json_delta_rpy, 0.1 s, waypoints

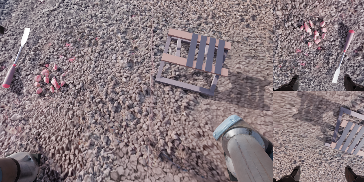R 380 -539 418, 47 2 -88, -2 100 1, 88. L 452 470 321, 30 -3 -95, -8 100 -6, 88. Camera 66 -5 764, 34 -2 -94, -3 -100 1

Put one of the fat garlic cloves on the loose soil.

{"left": {"position": {"x": 30.1, "y": -45.1, "z": -115.9}, "rotation": {"roll": -0.5, "pitch": 7.5, "yaw": 3.5}}}
